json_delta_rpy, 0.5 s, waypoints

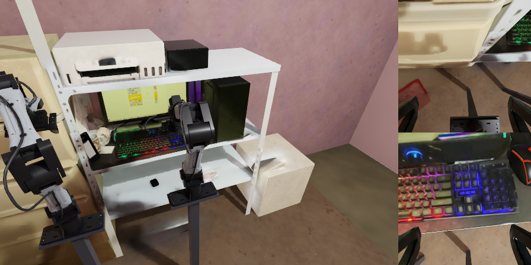R 323 -251 127, 61 -4 -79, -8 -100 -1, 98. L 195 270 317, 49 -1 -87, -2 -100 0, 98. Camera -603 -35 742, 78 -29 -55, -35 -94 0

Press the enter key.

{"right": {"position": {"x": -4.2, "y": -2.6, "z": 5.4}, "rotation": {"roll": -0.8, "pitch": -1.2, "yaw": 0.3}}, "left": {"position": {"x": 0.1, "y": 0.0, "z": 0.1}}}
